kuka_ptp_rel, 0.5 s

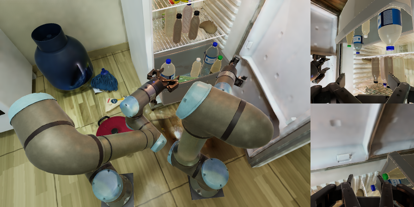R joints 51 -87 139 -218 -84 -82, 524 -442 495, 81 -53 -25, -13 26 -96, 51. L joints 36 -90 139 -217 -79 -2, 459 -100 520, 72 -66 -21, 68 73 0, 87. Camera -127 22 1187, 53 -3 -85, -10 -99 -2

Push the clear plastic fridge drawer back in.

R: PTP_REL {A1 0.87, A2 19.84, A3 2.68, A4 -28.24, A5 5.71, A6 -2.63}
R: GRIP(51.8)
L: GRIP(87.6)
